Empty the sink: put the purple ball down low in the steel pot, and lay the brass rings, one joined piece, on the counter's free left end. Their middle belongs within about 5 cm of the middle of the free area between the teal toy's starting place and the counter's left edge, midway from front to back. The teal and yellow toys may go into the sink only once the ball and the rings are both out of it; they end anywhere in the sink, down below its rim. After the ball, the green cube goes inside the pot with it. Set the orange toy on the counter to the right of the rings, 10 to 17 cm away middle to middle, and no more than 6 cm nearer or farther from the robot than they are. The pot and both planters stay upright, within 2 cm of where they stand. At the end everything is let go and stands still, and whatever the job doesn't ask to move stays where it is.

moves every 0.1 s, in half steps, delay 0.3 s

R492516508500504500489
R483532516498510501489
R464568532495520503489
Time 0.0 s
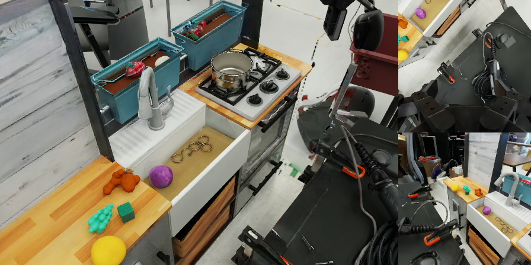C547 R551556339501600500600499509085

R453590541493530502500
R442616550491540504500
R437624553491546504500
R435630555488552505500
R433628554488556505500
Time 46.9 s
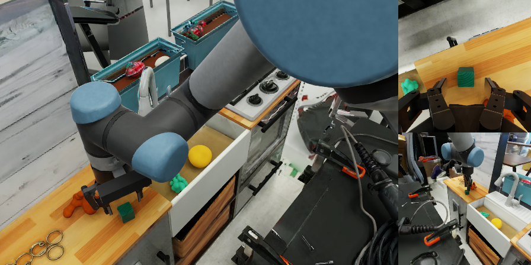C547 R461666350500600500414500449056

R498512499
R498506499
R499506498
R501504498
hold
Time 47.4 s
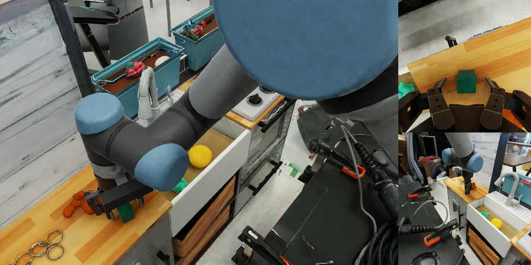C547 R461671350500600500414500450056

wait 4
R500500500498500499460
R500500500498500499460
R500500500501500498460
R500500500501500498460
R500500500500500500473
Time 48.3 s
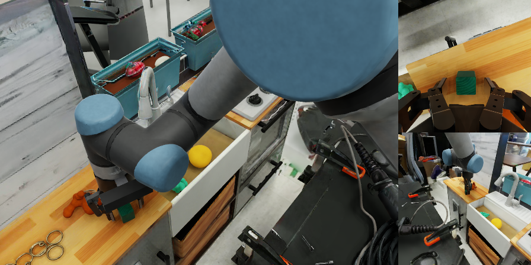C547 R461672350500600500414500450048

R500500500500500500473
R500498500500500500473
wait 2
R501480498
R501462498
R511452520500496500490
R522454541501494502490
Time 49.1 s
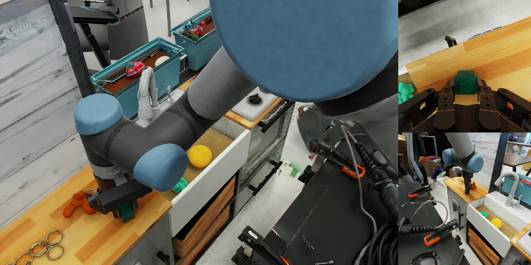C547 R461671350500600500414500450027

R544454581503488505490
R560452606505484505490
R569454625505478505490
R569458625506478508490
R568460627506476508490
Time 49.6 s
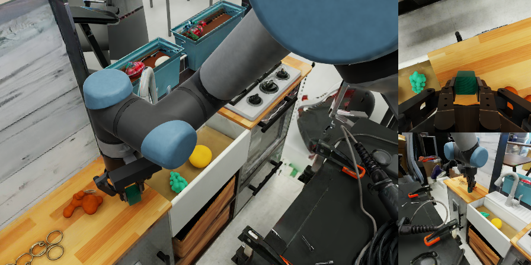C547 R466663359499600501416499445027

R570458628507474510490
R570458629506472508490
R570456629507472510490
R570458629508472508490
R570456629507472510490
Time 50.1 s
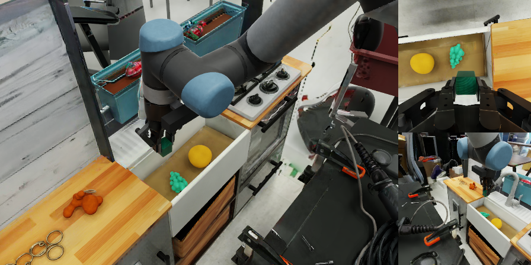C547 R482654387493600504429498430027

R569456631507470510490
R571454634507470510490
R571454634507472510490
R571454632508474508490
R571458632506474508490
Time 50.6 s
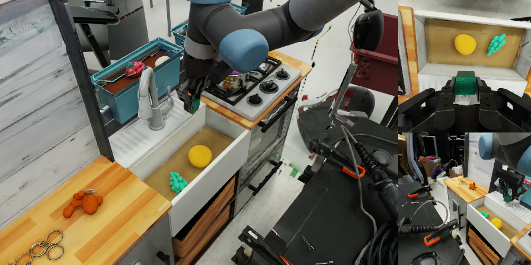C547 R500646419484599506449497414027

R573462632506474508490
R570472629506478508490
R565480624506480508490
R545504600503486505490
R530524579501488502490
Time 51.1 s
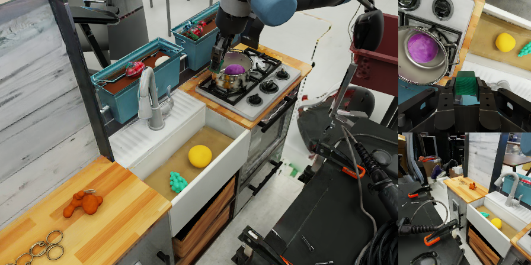C547 R516637448476597507468499405027

R510536540502494501490
R502532521
R497518503
R499508504
hold
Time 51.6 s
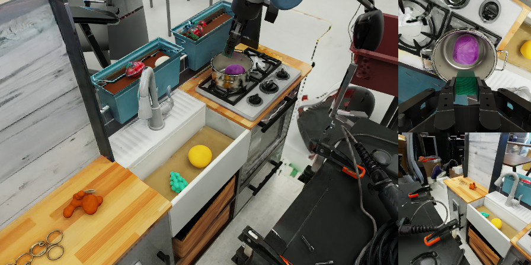C547 R523640463474596507475500403027

hold
R492506498499478502490
R489514495499458502490
R484532498500462500490
R485546500500484500490
R485552502
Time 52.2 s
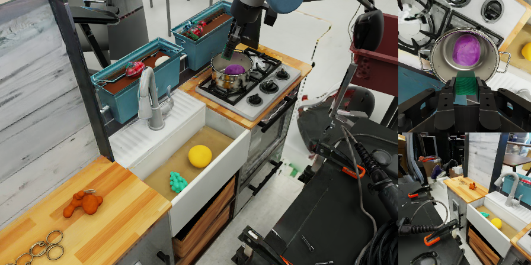C547 R522643463473596505482500402027

R485550502
R487538503
R487528501
R494512500
R496506501
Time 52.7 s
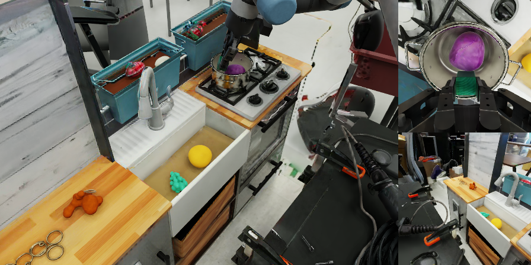C547 R519653463472596501494499400027

hold
hold
R497498503
R497498503
hold
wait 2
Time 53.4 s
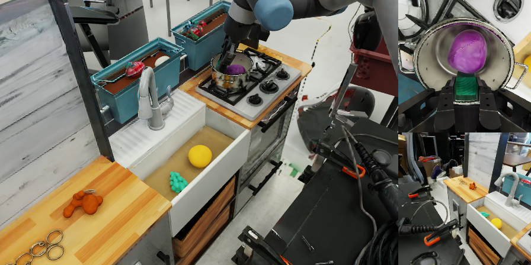C547 R518655463472596501494499400027

R500500500500500500514
R500500500500500500510
R500500500500500500510
R500500500500500500505
R504488499
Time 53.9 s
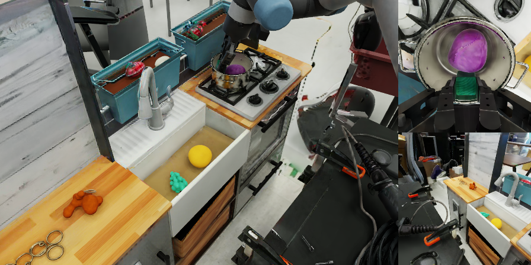C547 R518655463472596501494500400029

R506474500
R513452499
R519436499
R521440500
R516454500
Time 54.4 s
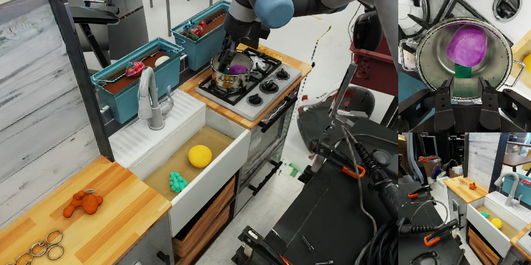C547 R518653463472596501494499400037

R510474501
R506484500
R504492501
R504492501
R504492501
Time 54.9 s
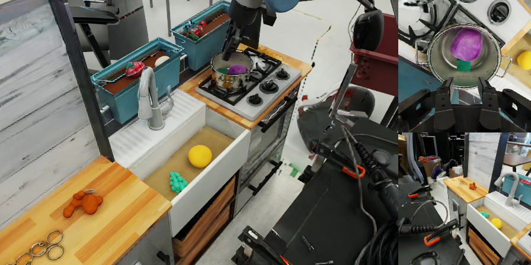C547 R520644463473596501494499400037

R504494501
hold
hold
R504484499500500500540
R509470498500500500540
R517444499500500500540
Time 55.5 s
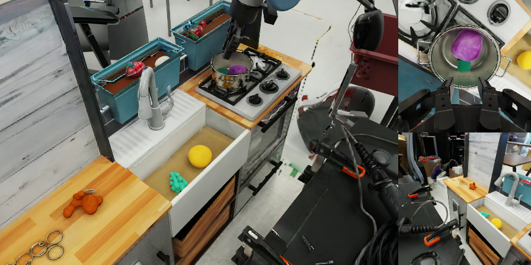C547 R521643463472596501494500400037

R521430500500500500536
R519434499500500500524
R515452500500500500513
R506478500
R504490501
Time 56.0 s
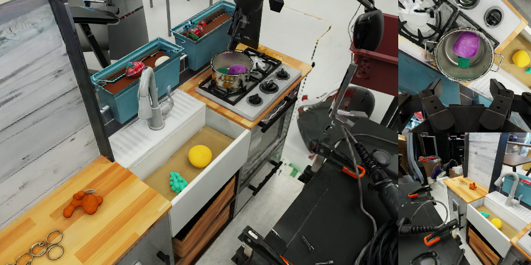C547 R524633463472596501494499400077

hold
hold
hold
hold
hold
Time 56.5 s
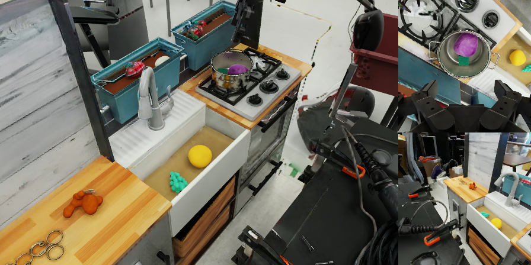C547 R525629463473596501494499400085

hold
hold
hold
hold
hold
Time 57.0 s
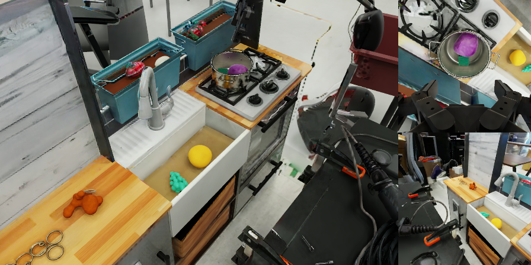C547 R525629463472596501494499400085

hold
hold
hold
hold
hold
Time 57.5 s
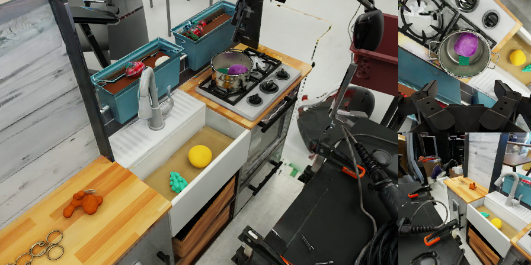C547 R525629463472596501494499400085

done
